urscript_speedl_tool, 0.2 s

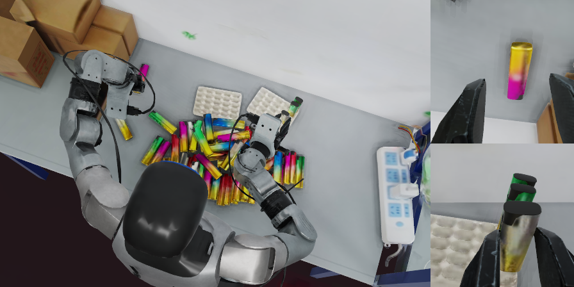R 167 1185 410, 55 28 79, 84 -17 -52, 20. L -199 1192 495, 11 97 20, -97 6 22, 38. Camera 1261, 0 96 28, 100 0 0

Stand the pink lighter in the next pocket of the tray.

speedl(in_tool([-0.003, -0.004, 0.007, 0.00, 0.00, 0.00]), a=5) # right
rq_move(255) # right
speedl(in_tool([0.005, 0.003, 0.032, -0.05, -0.03, 0.05]), a=5) # left
rq_move(137) # left
